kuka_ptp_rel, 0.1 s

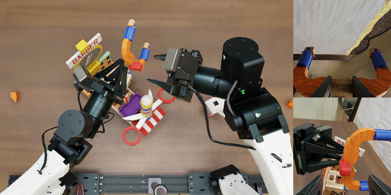R joints 19 65 74 -34 -47 -33, 256 -29 384, 36 88 -30, 93 -29 23, 52. L joints -37 55 26 40 -7 -102, 290 54 330, 85 -49 20, -5 29 96, 24. Camera 32 -2 896, 29 -1 -96, 0 -100 1

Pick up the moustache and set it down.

R: GRIP(52.0)
L: PTP_REL {A1 0.06, A2 0.07, A3 0.10, A4 1.30, A5 0.79, A6 -0.23}
L: GRIP(8.0)
